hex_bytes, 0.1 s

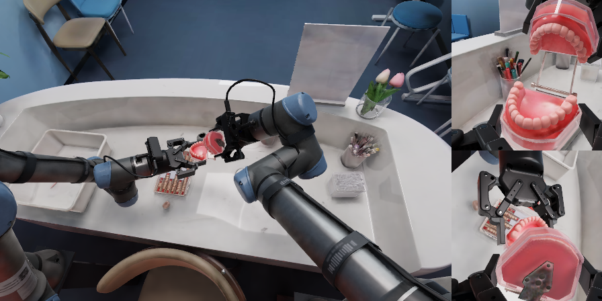R -81 602 372, -73 67 14, -18 -38 91, 75. L -133 662 377, 90 24 36, 37 0 -93, 75. Camera 869, -6 86 50, 100 7 0

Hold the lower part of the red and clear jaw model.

7F47F980D8067F880598F800800800800800800001
